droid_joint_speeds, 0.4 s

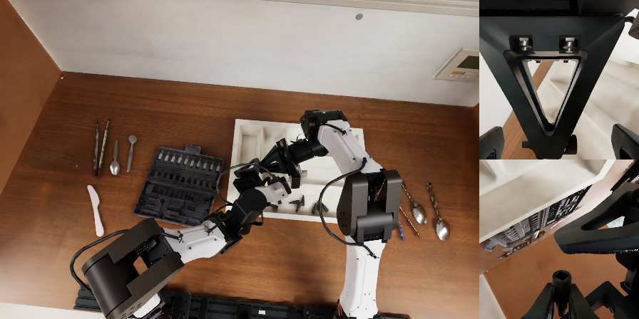R joints 13 136 112 -82 -64 105, 374 -9 135, -32 85 -41, -86 -7 51, 11. L joints -47 99 37 41 -30 42, 364 -7 132, 92 -24 -32, -40 -53 -74, 72. Camera 58 35 845, 43 3 -90, 10 -99 2

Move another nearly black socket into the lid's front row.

[0.00, 0.00, 0.00, 0.00, 0.00, 0.00, 0.95, 0.01, 0.00, -0.01, -0.01, 0.02, 0.01, 0.28]
